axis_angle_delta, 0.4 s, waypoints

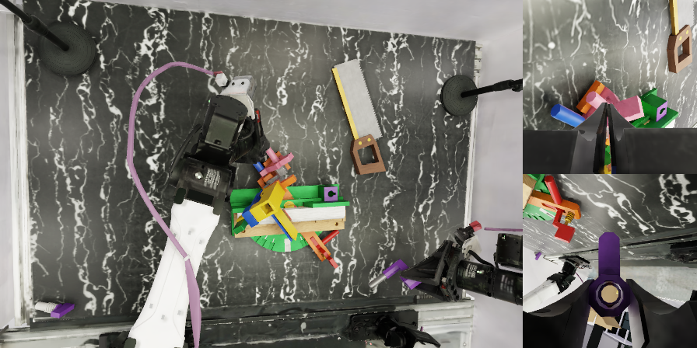R 197 -273 141, -3 48 -87, -71 -63 -32, 32. L 487 61 98, 36 -61 -71, -4 -77 64, 0. Camera 458 179 723, -6 -18 -98, 2 -98 18

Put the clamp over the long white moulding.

right position: 2.1 0.9 2.3; rotation: 0.19 -0.64 0.75 23.5; gripper: 0.0
left position: -1.7 -2.0 2.8; rotation: 0.21 -0.57 -0.79 25.8
